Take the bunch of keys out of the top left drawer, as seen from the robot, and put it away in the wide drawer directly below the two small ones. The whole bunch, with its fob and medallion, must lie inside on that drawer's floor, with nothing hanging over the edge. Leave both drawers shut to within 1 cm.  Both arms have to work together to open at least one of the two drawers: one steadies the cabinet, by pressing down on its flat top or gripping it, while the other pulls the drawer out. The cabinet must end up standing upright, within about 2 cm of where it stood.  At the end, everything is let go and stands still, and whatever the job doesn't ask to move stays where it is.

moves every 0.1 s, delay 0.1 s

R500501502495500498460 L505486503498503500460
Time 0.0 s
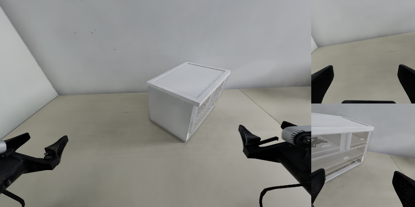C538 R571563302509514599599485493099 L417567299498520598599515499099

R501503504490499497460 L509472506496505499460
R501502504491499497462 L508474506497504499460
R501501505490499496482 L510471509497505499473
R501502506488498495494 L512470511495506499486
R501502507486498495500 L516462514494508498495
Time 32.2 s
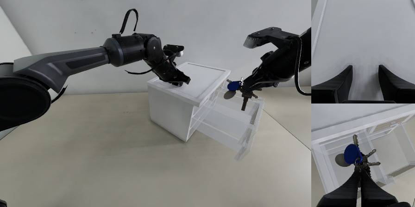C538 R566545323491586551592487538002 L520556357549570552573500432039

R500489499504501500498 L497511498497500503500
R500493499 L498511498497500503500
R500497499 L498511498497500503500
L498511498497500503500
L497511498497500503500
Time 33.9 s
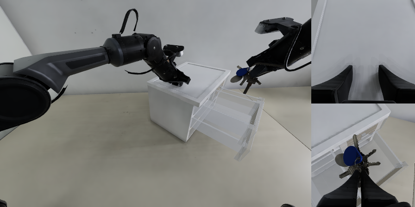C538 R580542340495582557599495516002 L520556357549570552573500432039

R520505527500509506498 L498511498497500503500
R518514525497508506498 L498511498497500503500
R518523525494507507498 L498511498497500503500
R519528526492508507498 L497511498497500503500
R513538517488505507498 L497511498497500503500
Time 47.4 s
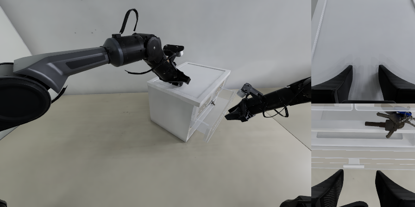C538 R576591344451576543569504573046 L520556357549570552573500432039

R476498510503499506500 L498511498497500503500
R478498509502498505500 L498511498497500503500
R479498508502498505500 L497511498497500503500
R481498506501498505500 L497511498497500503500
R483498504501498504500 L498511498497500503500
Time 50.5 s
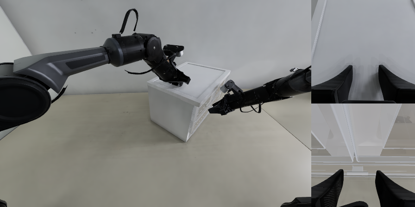C538 R562591354444569546568506573046 L520556357549571551573500432039

R522484481 L495487496497500502500
R531473480502502498500 L493476493
R535466480502503497500 L488466487
R534465480501503497500 L484456482
R527476488501504497500 L488457487504500496500
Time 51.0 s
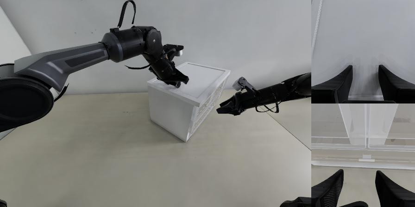C538 R568583345440567544565509575046 L516556353543578546573500432039

R520486497501504497500 L495460495506500494500
R515493502502504497500 L500468500506500494500
R513495504502504497500 L502474502505500495500
R513495505502504496500 L502474502505500495500
R514495505502504496500 L502473503506500494500
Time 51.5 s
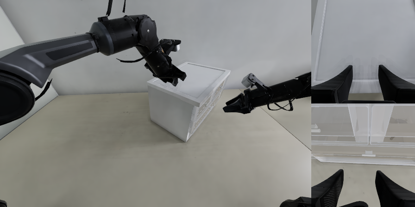C538 R570579342440567543565510576046 L513552350542579545573500432039

R512497504502504497500 L503475503506500494500
R509498503502503498500 L503480503505500495500
R505500503 L502488502503500497500
R502500502 L501495501
hold
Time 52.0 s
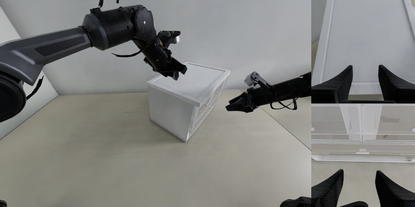C538 R573578343443568546567507574046 L514545351546574549573500432039

hold
hold
hold
hold
hold
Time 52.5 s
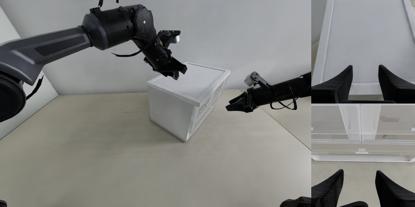C538 R573578343443568546567507574046 L514545351546574549573500432039

hold
hold
hold
hold
hold
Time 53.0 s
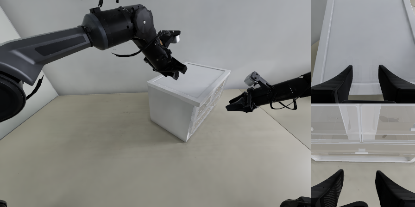C538 R573578343443568546568507573046 L514545351546574549573500432039

hold
hold
hold
hold
hold
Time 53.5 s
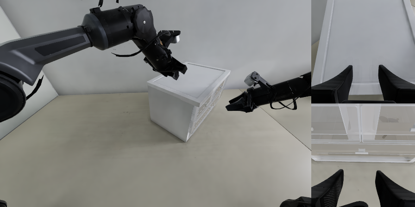C538 R573578343443568546567506574046 L514545351546574549573500432039

done
